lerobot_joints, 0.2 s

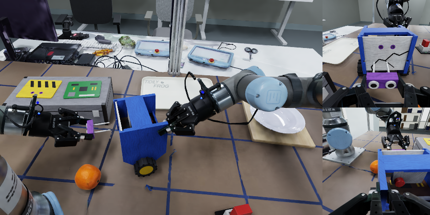R joints 96 -75 114 -103 -31 -119, 406 35 179, -31 83 -46, 94 35 -1, 13. L joints -47 -87 -140 -83 32 137, 416 266 143, 33 -85 -41, -93 -36 -2, 60. Camera -30 24 642, 76 3 -65, 7 -100 4
{"right_j1.pos": 96.1, "right_j2.pos": -75.4, "right_j3.pos": 113.7, "right_j4.pos": -103.5, "right_j5.pos": -30.7, "right_j6.pos": -119.3, "right_grip.pos": 15, "left_j1.pos": -47.1, "left_j2.pos": -87.1, "left_j3.pos": -139.8, "left_j4.pos": -82.6, "left_j5.pos": 31.8, "left_j6.pos": 136.8, "left_grip.pos": 69}

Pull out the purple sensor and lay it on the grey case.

{"right_j1.pos": 96.1, "right_j2.pos": -75.4, "right_j3.pos": 113.7, "right_j4.pos": -103.5, "right_j5.pos": -30.7, "right_j6.pos": -119.3, "right_grip.pos": 0, "left_j1.pos": -47.8, "left_j2.pos": -101.9, "left_j3.pos": -137.8, "left_j4.pos": -61.5, "left_j5.pos": 36.2, "left_j6.pos": 128.5, "left_grip.pos": 23}
